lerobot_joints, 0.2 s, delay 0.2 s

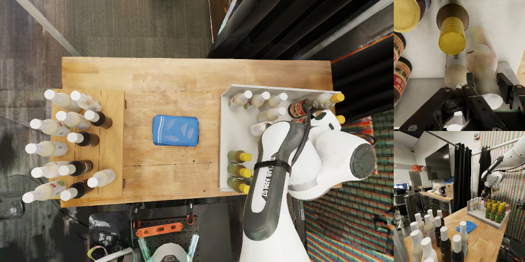R joints 10 9 -49 -116 25 132 -51, 523 -352 220, 28 1 -96, 4 100 2, 29. Camera 452 7 912, 8 -14 -99, -2 -99 14
{"j1.pos": 10.2, "j2.pos": 9.5, "j3.pos": -49.0, "j4.pos": -115.6, "j5.pos": 25.4, "j6.pos": 132.3, "j7.pos": -50.9, "grip.pos": 36}

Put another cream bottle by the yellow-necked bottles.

{"j1.pos": 5.1, "j2.pos": 17.7, "j3.pos": -47.5, "j4.pos": -111.0, "j5.pos": 31.5, "j6.pos": 131.8, "j7.pos": -56.6, "grip.pos": 0}
